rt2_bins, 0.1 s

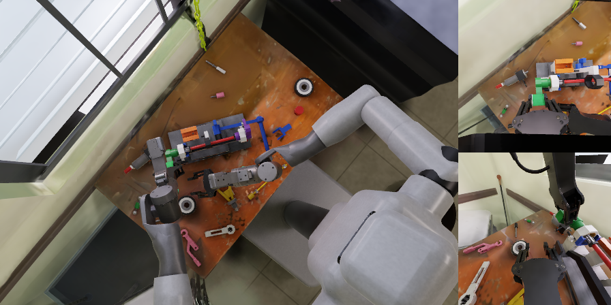R 431 162 91, 61 71 -35, 77 -64 3, 39. L 523 156 144, 33 -26 -91, -58 -81 2, 30. Camera 368 78 1330, 3 -6 -100, -78 -62 1

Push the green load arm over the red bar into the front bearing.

0 128 128 128 128 128 128 116 127 127 128 128 128 128 255
